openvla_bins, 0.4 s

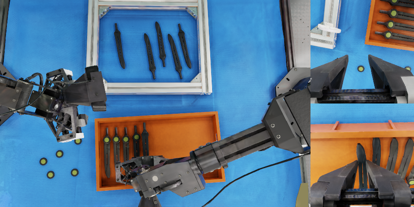R -22 164 733, -4 8 100, -100 5 -4, 12. L -174 14 659, 25 13 96, 23 96 -18, 31. Camera 787, 4 -19 -98

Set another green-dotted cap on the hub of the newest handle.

128 128 128 128 128 128 0 102 140 152 127 150 183 121
